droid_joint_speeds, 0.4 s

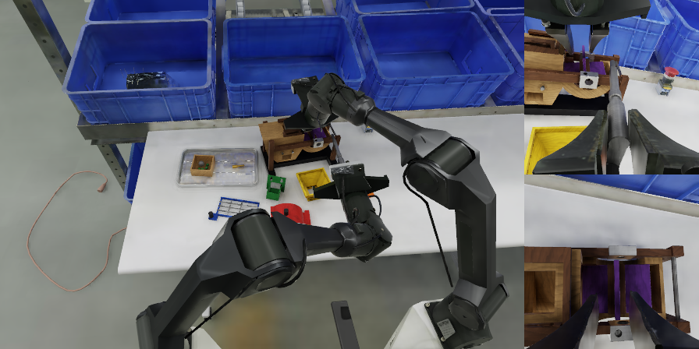R joints 31 121 -112 -22 61 31, 483 -77 152, 50 -7 -86, 11 -98 15, 22. L joints -76 124 -83 -89 -65 44, 320 -118 162, 97 -10 -22, -5 -98 20, 15. Camera -137 126 733, 62 -7 -78, -11 -99 0

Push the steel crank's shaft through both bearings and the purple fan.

[0.00, 0.01, -0.01, 0.00, 0.01, 0.00, 0.78, 0.02, 0.02, 0.06, -0.03, 0.06, 0.00, 1.00]
